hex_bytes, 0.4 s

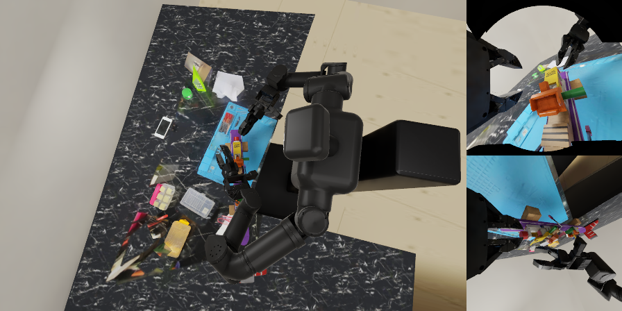R 43 1157 347, -57 36 -74, -51 -86 -3, 23. L -64 1114 241, -38 42 83, -31 79 -54, 65. Camera 1259, 0 98 19, 100 0 0

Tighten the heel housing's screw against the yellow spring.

7F77FB80D800800800C8F800800800800800800662
